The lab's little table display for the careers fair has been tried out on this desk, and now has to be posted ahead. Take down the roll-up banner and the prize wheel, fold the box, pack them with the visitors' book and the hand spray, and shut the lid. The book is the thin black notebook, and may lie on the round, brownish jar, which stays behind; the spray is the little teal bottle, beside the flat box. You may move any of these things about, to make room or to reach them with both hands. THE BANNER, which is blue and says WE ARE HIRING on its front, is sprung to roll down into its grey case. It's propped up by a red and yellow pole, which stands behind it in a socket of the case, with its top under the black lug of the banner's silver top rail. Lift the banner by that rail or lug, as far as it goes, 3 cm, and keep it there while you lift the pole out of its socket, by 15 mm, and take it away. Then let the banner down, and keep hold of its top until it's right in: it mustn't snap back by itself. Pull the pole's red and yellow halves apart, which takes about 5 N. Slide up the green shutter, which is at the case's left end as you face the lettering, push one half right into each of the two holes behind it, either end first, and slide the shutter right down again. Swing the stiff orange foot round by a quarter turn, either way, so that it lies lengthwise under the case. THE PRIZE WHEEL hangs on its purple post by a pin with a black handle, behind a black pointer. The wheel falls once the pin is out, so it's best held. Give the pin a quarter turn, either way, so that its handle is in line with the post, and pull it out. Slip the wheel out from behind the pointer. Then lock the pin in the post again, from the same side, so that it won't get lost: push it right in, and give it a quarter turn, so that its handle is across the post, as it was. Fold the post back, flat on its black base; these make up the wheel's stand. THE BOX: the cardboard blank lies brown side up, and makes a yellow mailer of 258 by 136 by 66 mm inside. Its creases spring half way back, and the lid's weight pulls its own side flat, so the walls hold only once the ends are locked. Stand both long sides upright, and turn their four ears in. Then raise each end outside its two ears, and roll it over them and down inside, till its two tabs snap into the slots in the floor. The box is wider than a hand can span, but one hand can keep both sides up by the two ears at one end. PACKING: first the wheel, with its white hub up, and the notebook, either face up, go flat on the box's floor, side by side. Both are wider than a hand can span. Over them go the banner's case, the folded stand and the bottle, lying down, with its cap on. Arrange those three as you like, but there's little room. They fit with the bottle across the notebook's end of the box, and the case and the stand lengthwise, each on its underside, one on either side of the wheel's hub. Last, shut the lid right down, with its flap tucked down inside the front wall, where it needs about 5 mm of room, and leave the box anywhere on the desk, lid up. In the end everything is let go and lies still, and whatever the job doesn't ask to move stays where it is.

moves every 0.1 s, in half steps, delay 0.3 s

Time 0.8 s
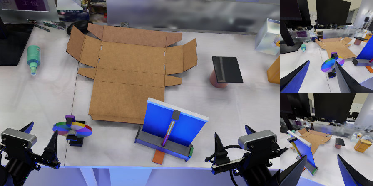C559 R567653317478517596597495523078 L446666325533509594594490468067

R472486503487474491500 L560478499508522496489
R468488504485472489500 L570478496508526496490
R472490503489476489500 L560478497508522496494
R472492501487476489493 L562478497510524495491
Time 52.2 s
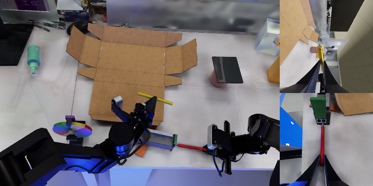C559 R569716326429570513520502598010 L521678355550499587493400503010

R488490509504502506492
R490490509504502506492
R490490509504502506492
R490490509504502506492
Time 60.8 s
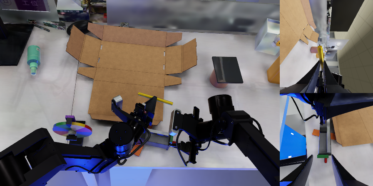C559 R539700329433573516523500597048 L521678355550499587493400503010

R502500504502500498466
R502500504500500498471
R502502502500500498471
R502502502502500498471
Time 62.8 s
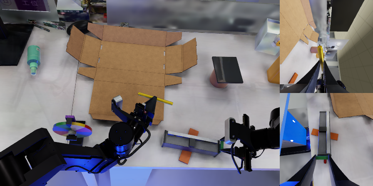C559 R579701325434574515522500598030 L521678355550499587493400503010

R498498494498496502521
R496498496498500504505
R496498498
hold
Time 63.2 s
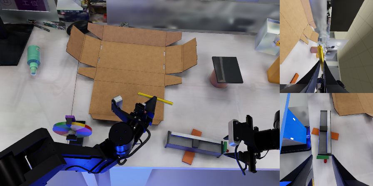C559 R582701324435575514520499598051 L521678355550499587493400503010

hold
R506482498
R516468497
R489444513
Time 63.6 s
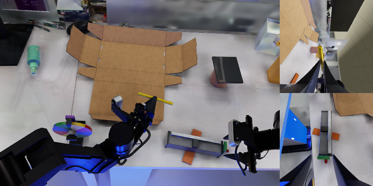C559 R582701324434574513519500598054 L521678355550499587493400503010

R453428526500504500500
R432438534500506500492
R432456536500510502492
R436472537500512502495
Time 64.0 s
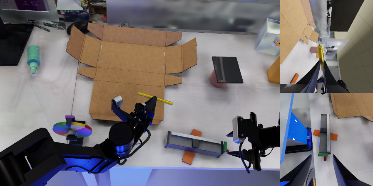C559 R583696324434574513520500598054 L521678355550499587493400503010

R460478530502510500500
R458476532502510500494
R450474537502510500494
R436470543502508500500
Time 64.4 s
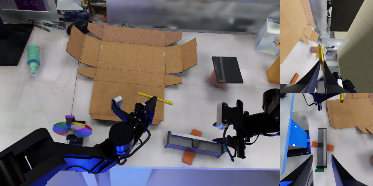C559 R568687330434574515522500597047 L521678355550499587493400503010

R458476532502508500500
R460478532502508500495
R452476537502510500495
R442474543502508498500
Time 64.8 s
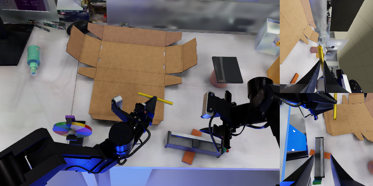C559 R558683336434574517526501597041 L521678355550499587493400503010

R460482534502508498500
R469486530502508498494
R471486528502508498494
R471486528504508498500
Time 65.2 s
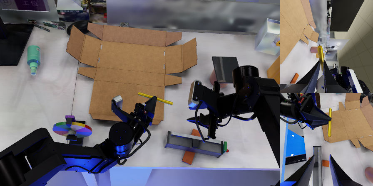C559 R550679340434573519529501596037 L521678355550499587493400503010

R477488523502506498500
R485490523502506498500
R487492519504504498500
R489494517504504498500
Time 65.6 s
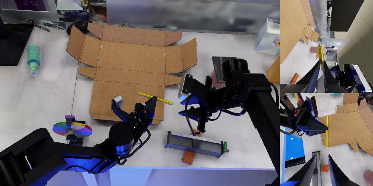C559 R543676344435573521532501595032 L521678355550499587493400503010

R489492519504504498500
R491492518504504498500
R491492516504504498500
R495494514504504498500
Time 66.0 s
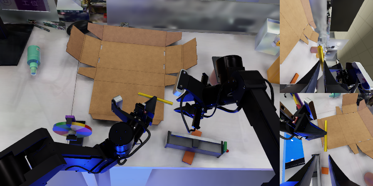C559 R540675346435573521533502594032 L521678355550499587493400503010

R499494514506502498500
R501496512506502498500
R503496512
R503498510
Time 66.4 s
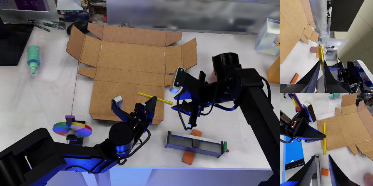C559 R538674347435573522534502594032 L521678355550499587493400503010

R503498510
R500498508
R500498504
hold
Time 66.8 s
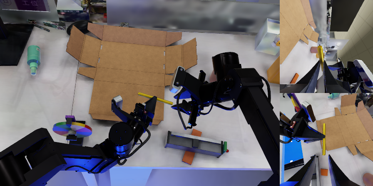C559 R538674347436573523534501594032 L521678355550499587493400503010

hold
hold
R490510505
R480522507
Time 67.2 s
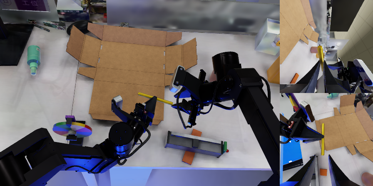C559 R538674348436573524535500594032 L521678355550499587493400503010

R474532507
R474536507
R486522507
R496510504
R502504500498500500469
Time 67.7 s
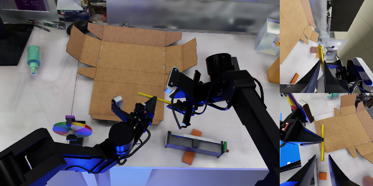C559 R535677349436573524534499594032 L521678355550499587493400503010

R502506500498500500469
R500504500498500500482
R500504500498500500492
R502504500498500500491
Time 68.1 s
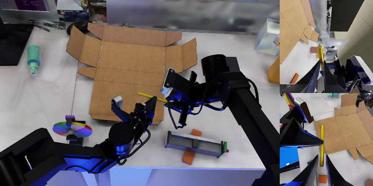C559 R533679350436573524534499594019 L521678355550499587493400503010

R502502500500500500491
L502498500500500500523
L502498500500500500523
L502498500500500500518
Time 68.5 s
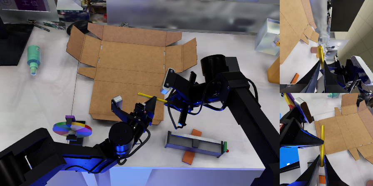C559 R533680350436573523534500594010 L521678355549499587493400503010

hold
hold
hold
hold
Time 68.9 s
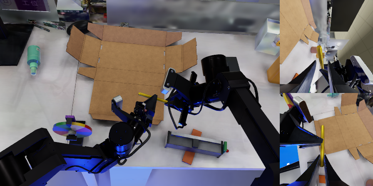C559 R533680350436573524535500594010 L521678355550499587493400503031

L485502475
L467504450
L476500459
R528500491 L489498485504502506500
R555500481 L498504498507506518500
R575496474 L502508498509508526500
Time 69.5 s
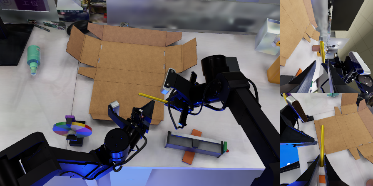C559 R533680350436573523535500594010 L518679349551500586494400504031

R543492480 L502510498505506520500
R529494478500494502491 L502514498507508524506
R529496478500494502491 L504516496510514532506
R543496476 L506518494512518539506
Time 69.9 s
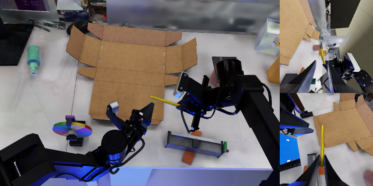C559 R542681348437574524536500593010 L518678348553500585501400500031

R547496476500496500491 L506520494512518543500
R543496474500494502491 L506522494514518541500
R541498472500494502491 L508520494514520541500
R541498474500494502491 L508518494516522539506
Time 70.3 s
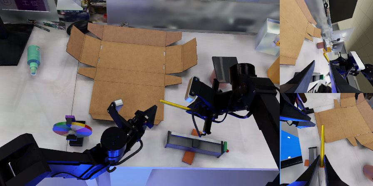C559 R551681344437574524535500594010 L519680347561507579521402492038

R543498474500494502491 L508518494516522539506
R543498474498494504491 L508520494516522537506
R541500474498494504491 L508518494516524537500
R521500481 L504512496509516524500
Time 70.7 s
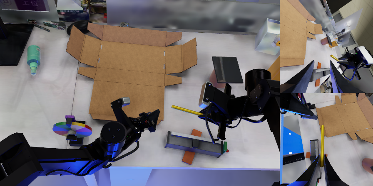C559 R560681341437574522533499594010 L521682346568516571542411480042

R519500485 L502510496509514522500
R521500485 L502512496509514520500
R525502483 L502510498509516522500
R511502487 L502506500507510514500
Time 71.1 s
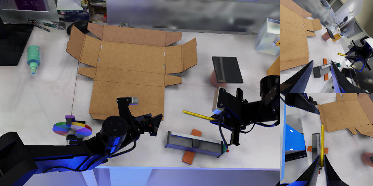C559 R567681337437574521531500595010 L522684345573524564554422467046

R507502490 L500506500507508512507
R509502489498496502491 L500506500505508510507
R511500489 L502506500505508510500
R509500489 L502506500505508510500
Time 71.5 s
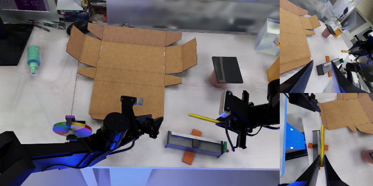C559 R571682336436574521531499595010 L523685344576528559558430459048

R511500489 L500506500505508512500
R511500489 L500508498505508512500
R508500492 L498506500504506508500
R502500494
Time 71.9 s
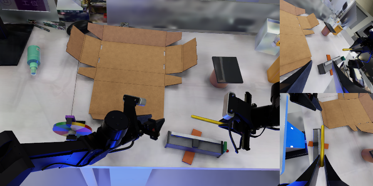C559 R574682335436574521529499596010 L524686344577531556560435454053

R498500494
R498498496
R498498496
R498498496
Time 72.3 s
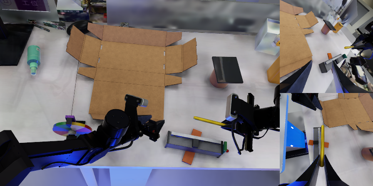C559 R575682334436574521529499596010 L524687344578533553561438450053

hold
R516502491 L504506498505510512500
R535506486500498502491 L508512494511522521500
R545510482 L509520489515530527506
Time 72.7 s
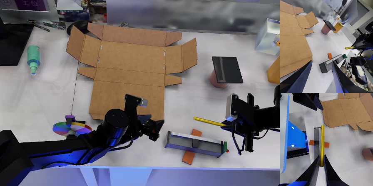C559 R575682333436574520529500596010 L524687344578533554561438450053

R545510480500496500491 L507526488516532529506
R543508478 L509528487515534527505
R545512478500494498491 L509528487515536527500
R547514476498494498491 L509528487515538525500
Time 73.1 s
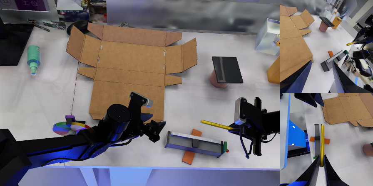C559 R581683331435573520529500596010 L526687344580537548560447440055

R547516476498494498491 L507528486515538523500
R545518474498494496491 L507530486515540521505
R543518476498494496491 L507530486515540521505
R543522476498494498491 L509528484515542519505
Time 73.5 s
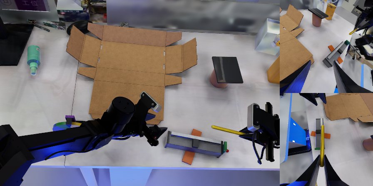C559 R590685328434573519528500596010 L529690342582547532551464422059

R543526476 L509528484515542517500
R541528476 L507528482515542515500
R541526476498494496491 L507530482513542513500
R537530478498494498491 L507528482513544509500
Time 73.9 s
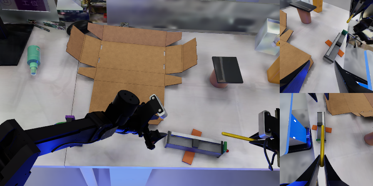C559 R598689324434573518526499597010 L531693340583554517533478408065

R533536478498494498491 L507528482512546505500
R531540478 L515534479510544503500
R531540480498496498491 L523538479510542503500
R525540483 L535542478504530502500
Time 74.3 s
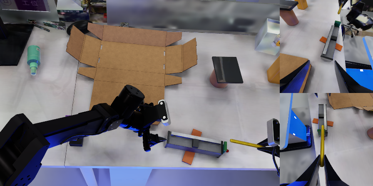C559 R606694321434573517524499597010 L534697338581558501509488401065

R515538485496496498491 L545544478500516502500
R505524490498496496491 L533530480498506500500
R501526490 L515514487
R501530490
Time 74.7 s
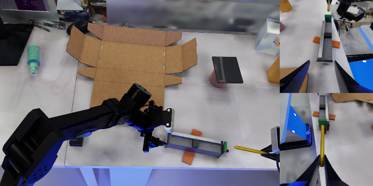C559 R611701319434573517524499597010 L540703335579560488489494401065

R500534492 L498504500498500500486
R498536492 L498506500496500502486
R498524494 L498506498496500502492
R494520496 L498506496496500502460
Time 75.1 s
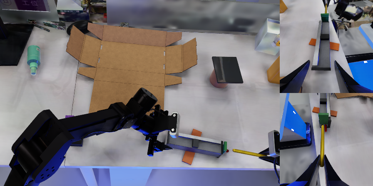C559 R611705318434573517523498597010 L543705333579559486486495401065

R490520495 L500504496498500500460
R490522495 L500504498498500500460
R494514496 L500504498498500500460
R494512496 L500504496498500500460
